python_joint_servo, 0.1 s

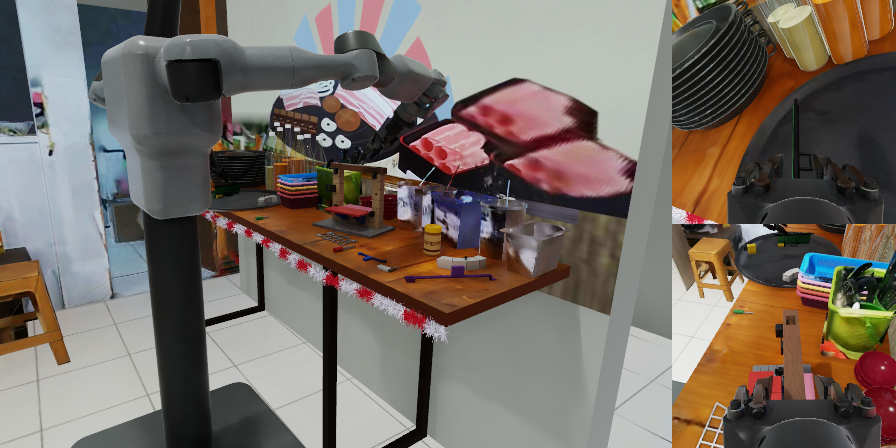R joints 34 75 -81 31 64 2 -86, 637 16 246, -17 68 -71, 97 25 0, 50. L joints 125 -5 -69 -80 -73 22 -14, 442 775 91, 60 48 -64, 26 -87 -42, 37. Camera -308 -1114 399, 57 78 -25, 81 -58 1
right.servo_j([0.585, 1.305, -1.409, 0.537, 1.114, 0.041, -1.494])
right.gripper.move(0.050)
left.servo_j([2.185, -0.092, -1.202, -1.393, -1.276, 0.376, -0.239])
left.gripper.move(0.037)

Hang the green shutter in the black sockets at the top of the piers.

left.servo_j([2.188, -0.078, -1.194, -1.376, -1.280, 0.371, -0.242])
